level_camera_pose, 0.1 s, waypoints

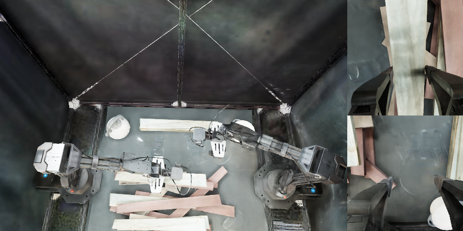R 157 1061 324, -27 96 0, 3 1 100, 62. L -50 1132 198, 25 97 -1, -5 1 -100, 47. Camera 1251, 0 91 41, 100 0 0
R539765331473596500503501600062 L487783299525597499495501400047

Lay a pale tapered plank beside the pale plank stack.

R543764322475597500502501600063 L487783306525597500496501400035
